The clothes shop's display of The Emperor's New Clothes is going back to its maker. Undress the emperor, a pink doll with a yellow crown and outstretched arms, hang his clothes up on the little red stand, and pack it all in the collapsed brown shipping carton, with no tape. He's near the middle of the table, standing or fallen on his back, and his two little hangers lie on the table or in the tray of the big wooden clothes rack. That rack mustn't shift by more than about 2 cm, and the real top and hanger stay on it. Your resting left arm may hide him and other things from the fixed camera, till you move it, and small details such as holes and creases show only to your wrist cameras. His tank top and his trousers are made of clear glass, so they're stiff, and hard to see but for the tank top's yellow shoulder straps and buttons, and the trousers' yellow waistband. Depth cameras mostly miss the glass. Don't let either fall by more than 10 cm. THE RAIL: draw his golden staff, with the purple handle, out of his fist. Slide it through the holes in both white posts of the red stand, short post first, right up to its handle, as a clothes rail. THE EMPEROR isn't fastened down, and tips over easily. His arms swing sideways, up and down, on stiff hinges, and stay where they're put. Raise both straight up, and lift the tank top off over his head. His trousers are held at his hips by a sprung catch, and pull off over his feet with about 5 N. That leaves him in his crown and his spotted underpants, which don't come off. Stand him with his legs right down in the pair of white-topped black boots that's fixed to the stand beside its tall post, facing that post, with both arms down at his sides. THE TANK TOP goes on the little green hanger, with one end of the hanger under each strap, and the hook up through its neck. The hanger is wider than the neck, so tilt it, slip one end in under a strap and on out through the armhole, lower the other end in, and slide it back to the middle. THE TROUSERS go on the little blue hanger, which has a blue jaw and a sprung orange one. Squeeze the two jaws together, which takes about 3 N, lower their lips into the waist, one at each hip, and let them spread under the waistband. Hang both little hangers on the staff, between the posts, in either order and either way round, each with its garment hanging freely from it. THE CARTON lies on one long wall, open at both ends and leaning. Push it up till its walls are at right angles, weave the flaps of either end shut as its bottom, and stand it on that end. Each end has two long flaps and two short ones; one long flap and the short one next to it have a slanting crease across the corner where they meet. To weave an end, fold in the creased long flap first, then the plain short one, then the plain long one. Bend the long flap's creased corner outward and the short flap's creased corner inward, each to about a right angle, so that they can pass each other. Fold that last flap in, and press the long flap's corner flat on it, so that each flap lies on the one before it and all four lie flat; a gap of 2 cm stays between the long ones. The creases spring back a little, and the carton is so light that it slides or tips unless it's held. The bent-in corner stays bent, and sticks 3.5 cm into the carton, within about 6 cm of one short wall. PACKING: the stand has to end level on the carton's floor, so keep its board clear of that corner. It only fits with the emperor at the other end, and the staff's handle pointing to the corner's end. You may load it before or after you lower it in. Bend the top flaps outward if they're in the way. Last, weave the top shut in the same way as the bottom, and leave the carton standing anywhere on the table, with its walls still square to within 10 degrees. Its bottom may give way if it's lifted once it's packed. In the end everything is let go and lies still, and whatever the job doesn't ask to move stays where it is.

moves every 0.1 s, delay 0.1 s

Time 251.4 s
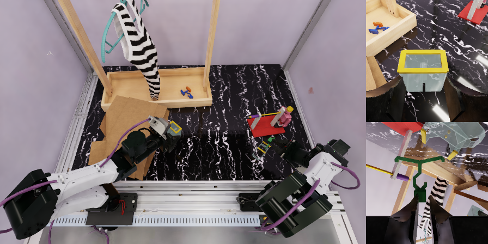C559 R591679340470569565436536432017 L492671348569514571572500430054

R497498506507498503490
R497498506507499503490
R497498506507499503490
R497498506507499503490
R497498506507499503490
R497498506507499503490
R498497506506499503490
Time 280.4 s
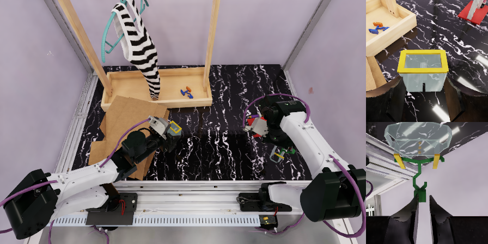C559 R603673327542591498552477582017 L492671348569514571572500430054

R511489541496474480490
R510489542496474480490
R509489543496475480490
R508490546496475479490
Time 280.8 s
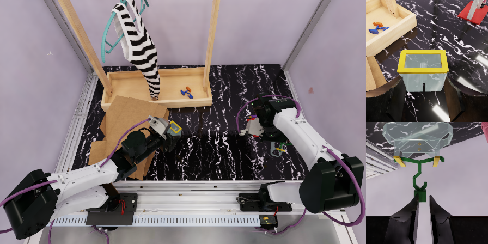C559 R604672336552585504525480595017 L492671348569514571572500430054

R506490548496475478490
R504493550497477479490
R503495549498480481490
R503495546500483483490
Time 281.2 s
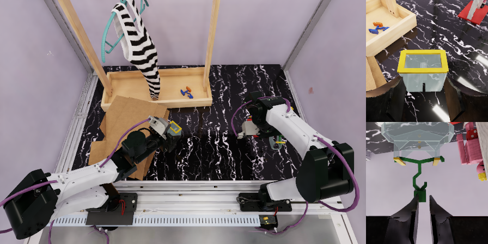C559 R603673345559580509503486599017 L492671348569514571572500430054

R504493535502489486490
R504493530504492488490
R503494526505495489490
R503496524505497490490
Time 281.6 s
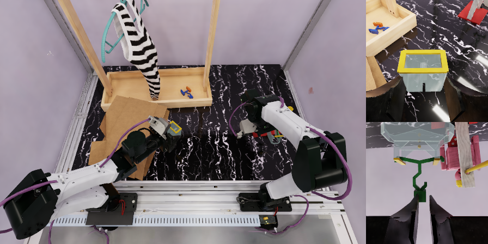C559 R603675355563576514489490599017 L492671348569514571572500430054

R503497522504498490490
R503496521505498491490
R504495519505499491490
R504495518505499491490
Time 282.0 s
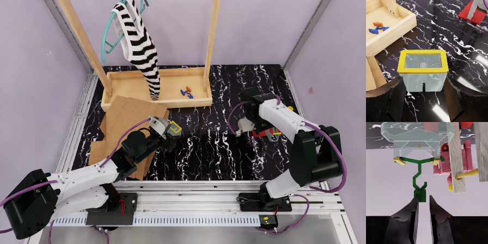C559 R603676358564576515488491599017 L492671348569514571572500430054

R504495518505499491490
R505495516505499491490
R505493513505500491490
R505491511505500491490
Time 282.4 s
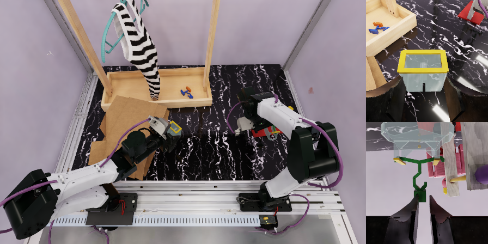C559 R602678361563576515487491599017 L492671348569514571572500430054

R506491510505500491490
R506491509504500491490
R506492508504500491490
R506492508504500491490
R506492508504500491490
R506492508504500491490
R506492508504500491490
R506492508504500491490
R506491508504500491490
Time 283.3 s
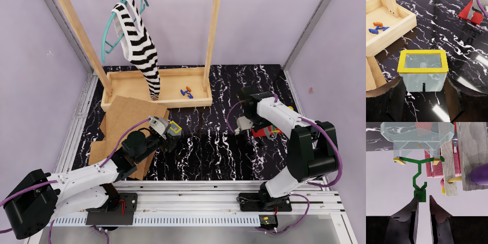C559 R602678362564575516487491599017 L492671348569514571572500430054

R505492507504500492490
R504492505504500494490
R504492504504500495490
R503492504503500495490
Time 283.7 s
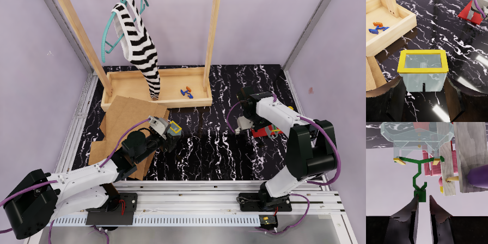C559 R603677362566573516486490599017 L492671348569514571572500430054

R503493503503500495490
R503492503503500495490
R503493503502500495490
R503493503502500495490
R503493502502500495490
R503493502502500495490
R503493502502500495490
R503494502502500495490
R503494502502500495490
R503493502502500495490
R503493502502500495490
R503493502502500495490
R503494502502500495490
R503494502503500495490
R503494502502500496490
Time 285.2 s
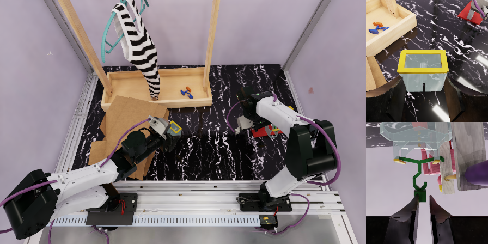C559 R603677363567572517486489598017 L492671348569514571572500430054

R503495502502500496490
R502496501502500497490
R502496501502500497490
R502497501501500497490
R502497501501500497490
R502496501501500497490
R502496501501500497490
R502496501501500497490
R502496501501500497490
R502497501501500497490
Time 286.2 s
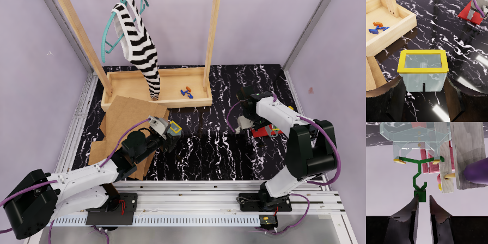C559 R603676363567572518486489598017 L492671348569514571572500430054

R502497501
R501498501
hold
hold
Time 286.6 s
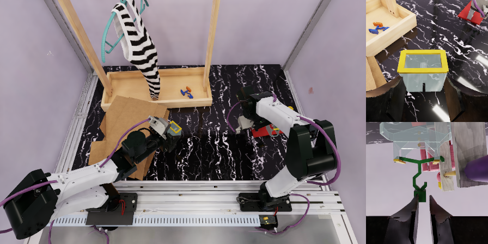C559 R603676363568571518486489598017 L492671348569514571572500430054

hold
hold
hold
hold
hold
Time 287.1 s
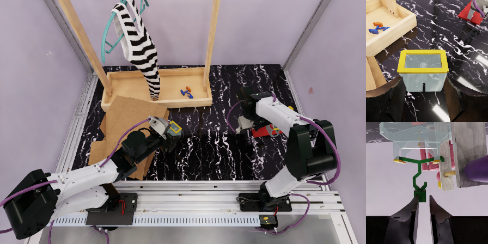C559 R603676363569570518486489598017 L492671348569514571572500430054

hold
R499500504501500503490
R498501508501499505490
R496501513501498508490
R494503516500498511490
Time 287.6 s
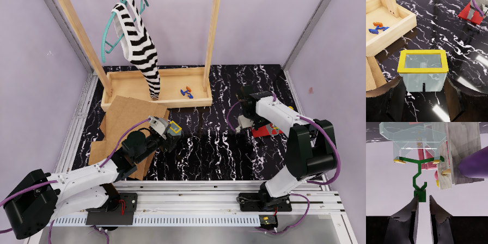C559 R603675365569570520485487598017 L492671348569514571572500430054

R495505512499498510490
R497506511498499509490
R498507508497499507490
R498506507497499506490
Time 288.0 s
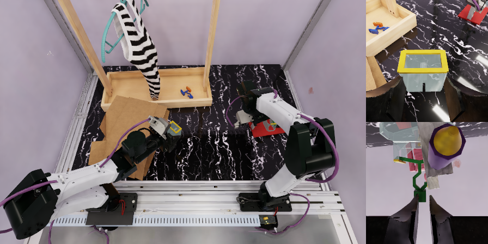C559 R601674369564573522484485598017 L492671348569514571572500430054

R498505506498499505490
R499505505498500505490
R499504506498500504490
R499504507498500504490
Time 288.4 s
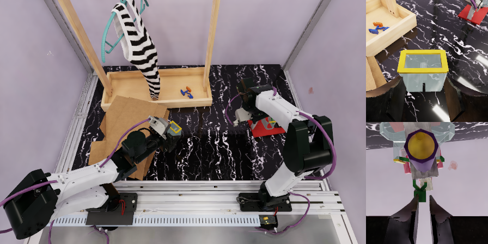C559 R601674372563574522484485597017 L492671348569514571572500430054

R500504506497500504490
R501503503498500504490
R501503501498500504490
R501503499498500503490
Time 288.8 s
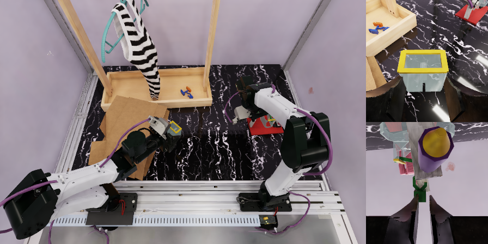C559 R600675374563575522484485597017 L492671348569514571572500430054

R501503499498500503490
R501503499498501503490
R501503499498501503490
R501503499498500503490
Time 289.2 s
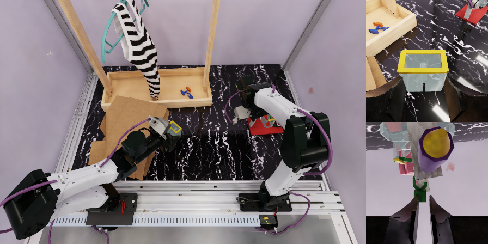C559 R600675374563575522483485598017 L492671348569514571572500430054

R501502498499500504490
R501502498499500504490
R501502498499500504490
R502502498499501504490
R501502498499501504490
R501502498499501503490
R501502498499501503490
R502502498499501503490
R502502498499501503490
R501502498499501504490
R501502498499501503490
R501502498499500503490
R502502498499501503490
R502502498499501503490
R501502498499501504490
R501502498499501504490
R502502498499501503490
R501502498499500503490
R501502498499501503490
R501502498499501504490
R501504499499501503490
R501506500499501503490
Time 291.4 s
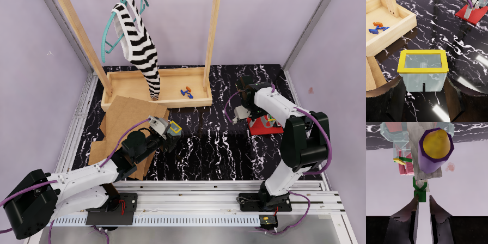C559 R600675374563575521483486598017 L492671348569514571572500430054

R500509501499501503490
R500511502499501504490
R500512502500501504490
R500512502500501504490
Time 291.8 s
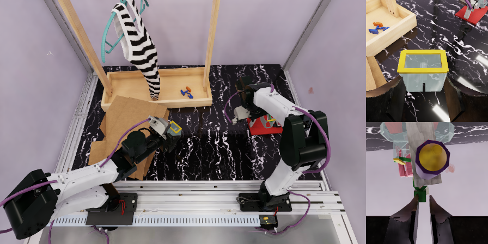C559 R600676375563575521483487598017 L492671348569514571572500430054

R500510500500501504490
R500509499499501504490
R501509497499501503490
R501508497499501503490
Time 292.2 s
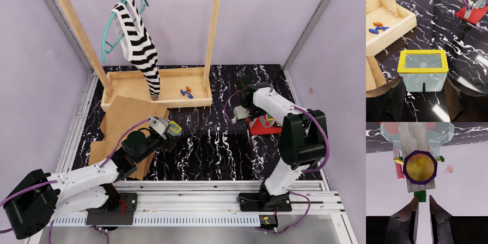C559 R600677376563575522483485598017 L492671348569514571572500430054

R501508497499501503490
R501508496498501503490
R501508496498501503490
R501508496498501503490
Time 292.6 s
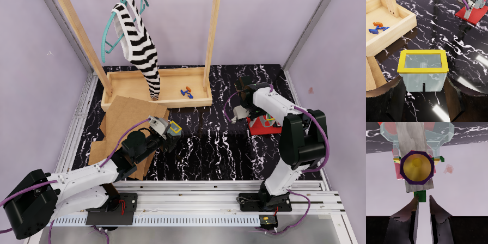C559 R600677376562575522483485597017 L492671348569514571572500430054

R501508496498501503490
R501508496498501503490
R501508496498501503490
R501508496498500503490
R501507496498500503490
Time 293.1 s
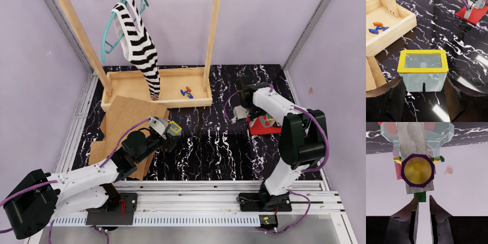C559 R600677376562576522484485598017 L492671348569514571572500430054

R501505496
R501504497
R501503497
R501503497
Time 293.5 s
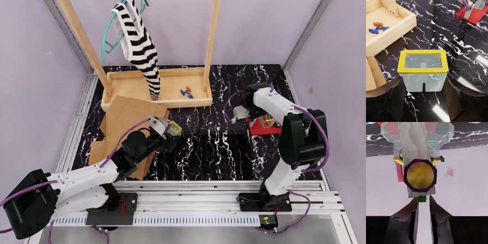C559 R600678376561577521484485598017 L492671348569514571572500430054

R501502497
R501502497
R501502497
R501502497
R501502497
R501502497
R501501498
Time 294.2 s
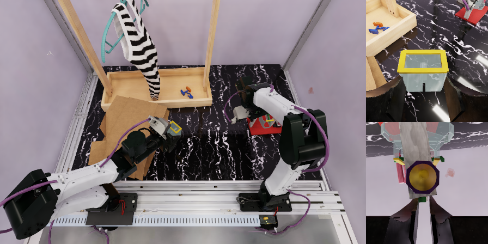C559 R600678376561577521484486598017 L492671348569514571572500430054

R501502498
R501501498
R501501498
R501502498500500500514
R500502498500501500511
R501501498500501500510
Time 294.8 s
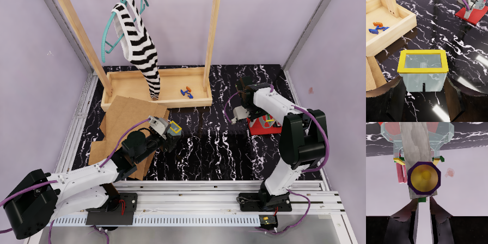C559 R600679376561577521484486598022 L492671348569514571572500430054

R500499499
hold
hold
R500499499500500501509
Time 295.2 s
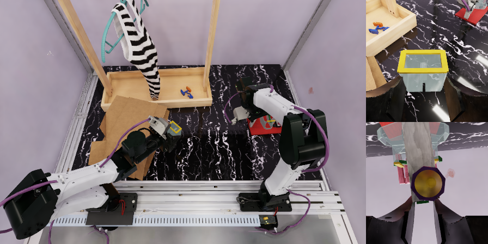C559 R600679375561577521484487598027 L492671348569514571572500430054

R500499499500500501509
R500499499500500501507
hold
hold
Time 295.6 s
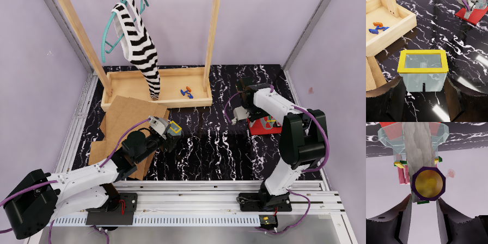C559 R600679375561577520484487598036 L492671348569514571572500430054

hold
R497492498
R494486497
R489475496
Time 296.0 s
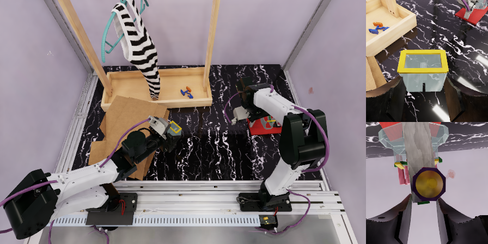C559 R600679375560577520484487598036 L492671348569514571572500430054

R484465496
R478453491505503504500
R474447484506506508500
R471447477507510513507
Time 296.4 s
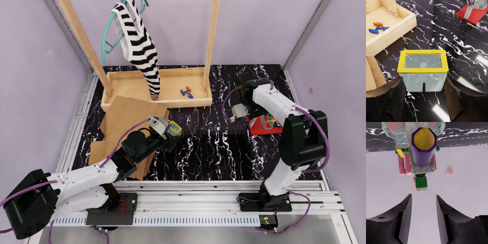C559 R596672375559578520484487598036 L492671348569514571572500430054

R469449474508513518507
R465460476507515521509
R463469479506516522505
R460479485506516523507
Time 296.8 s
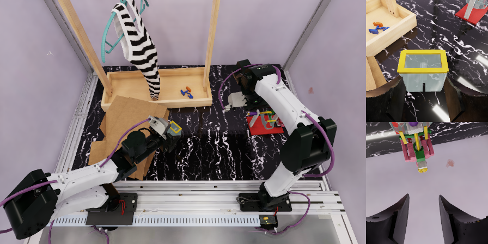C559 R587657371548585523496476597045 L492671348569514571572500430054

R458486490505516523505
R455496496504516523507
R453501502504516523505
R451505507504516524507
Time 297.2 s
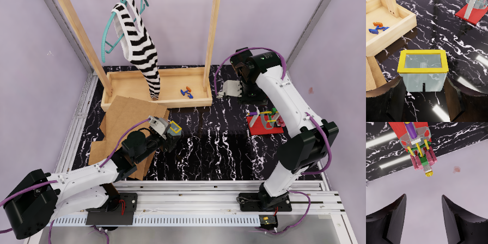C559 R576650369532591525515469594053 L492671348569514571572500430054

R450506511506516524505
R449509516506516525507
R448512519507516524505
R457510519507512520500
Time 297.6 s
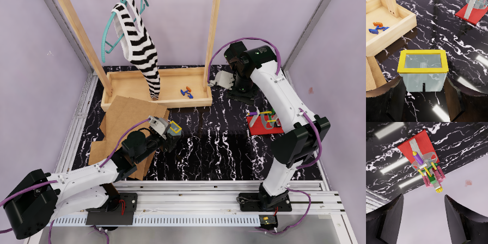C559 R566651371518595525531470590060 L492671348569514571572500430054

R456512523508512519505
R455512527509511520500
R457512527508510518500
R454515531508510519500
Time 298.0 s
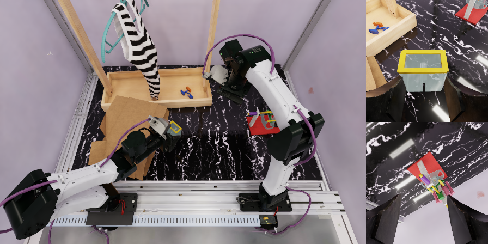C559 R556655376505596529547472584067 L492671348569514571572500430054

R453517533508511519500
R453517534509510519500
R452519536509510519505
R452521537509510519505
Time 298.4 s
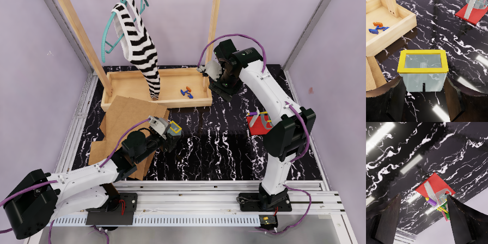C559 R548660382496594533557475579067 L492671348569514571572500430054

R452525537508510519500
R461521529506508515500
R461521529506507515500
R460521531507507515500
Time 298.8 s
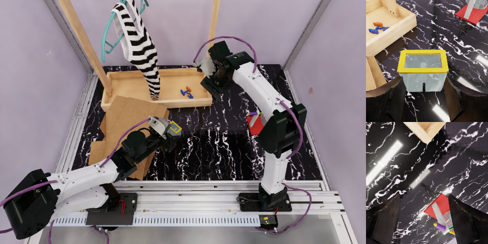C559 R538666391486591539567479571071 L492671348569514571572500430054

R456524535508508516500
R462521529506506514500
R462523530506506514500
R462522532506506514500
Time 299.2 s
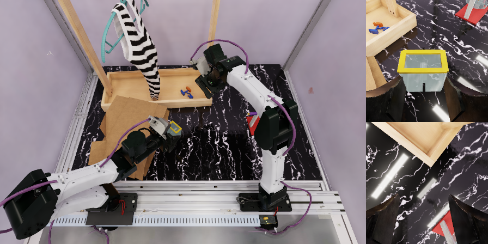C559 R531673398481588544573483566071 L492671348569514571572500430054

R458524536507507516500
R463520529506505513500
R462519530507505513500
R461516532508505514500
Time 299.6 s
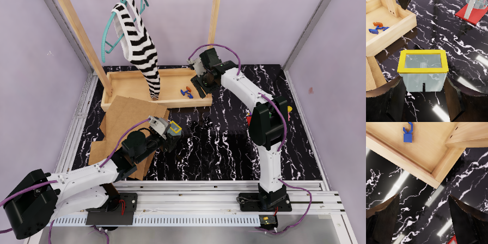C559 R525681405476585547578488561071 L492671348569514571572500430054

R458519537508506515500
R464516531507505513500
R465515532507504513500
R465508532508504513500
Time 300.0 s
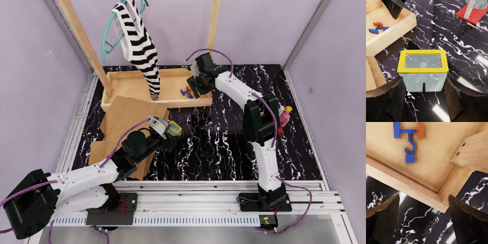C559 R519690411473583550582492557071 L492671348569514571572500430054

R464504534510503513500
R467504531509503512500
R470504525507502510500
R471500523507502510500
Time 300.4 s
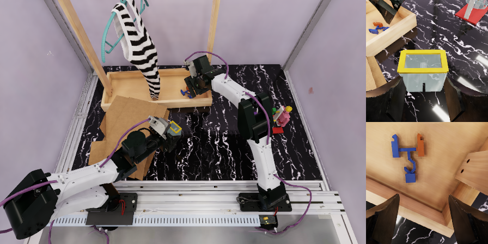C559 R515696417471580553584496553071 L492671348569514571572500430054

R472497522507501509500
R473496519507501509500
R475496517507501508500
R476496516506501508500
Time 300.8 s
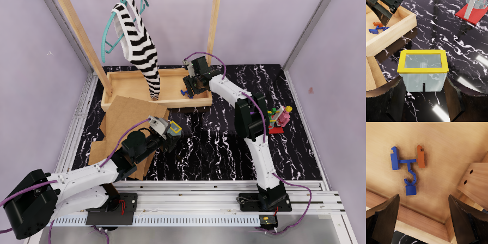C559 R513698421469578555586497552071 L492671348569514571572500430054

R476496516506500508500
R476496517506500507500
R478496515506500507500
R479494513505500507500
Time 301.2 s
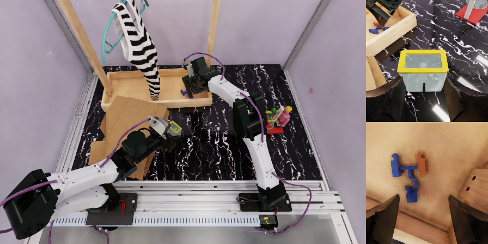C559 R511700423469577556586498551071 L492671348569514571572500430054

R480493510505500506500
R481492509505500506500
R481492509505500506500
R481492509505499506500
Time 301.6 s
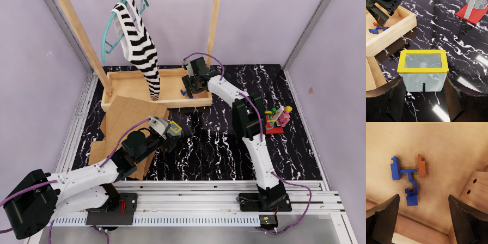C559 R510700424468576556586499550071 L492671348569514571572500430054

R482492509505499505500
R482492509505499505500
R482492509505499505500
R482493509505499505500
R482493508505499505500
R483493507504499505500
R486494506504500504500
R488495506503500504500
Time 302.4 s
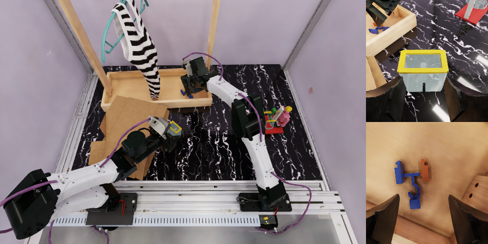C559 R509699424467575557586499551071 L492671348569514571572500430054

R489495506503500504500
R489496506503500504500
R489496506503500504500
R489495506503500504500
R489496505503500504500
R489496505503500504500
R489496505503500503500
R490496505503500503500
R490497504503500503500
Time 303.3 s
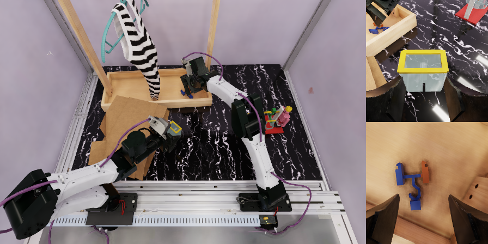C559 R508699425467574558586500550071 L492671348569514571572500430054

R490496504503500503500
R490497504503500503500
R490497504502500503500
R490497504502500503500
R490497504502500503500
R490497504502500503500
R490497504502500503500
R491497503502499503500
R493497502502499502500
R496497502
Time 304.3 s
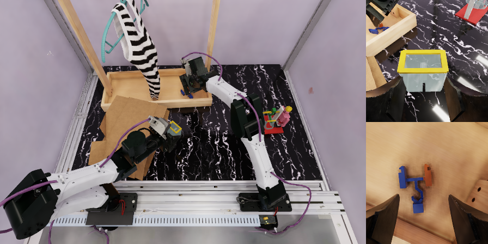C559 R507699425465573558586501551071 L492671348569514571572500430054

R498498502
R499498502
R499498502
R499499501
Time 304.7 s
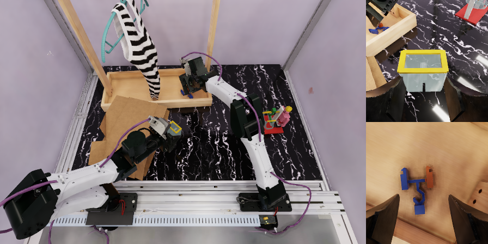C559 R506698425465573559586501551071 L492671348569514571572500430054

hold
R497502501501499501500
R496506502500497501500
R496506501
R496509500500496500500
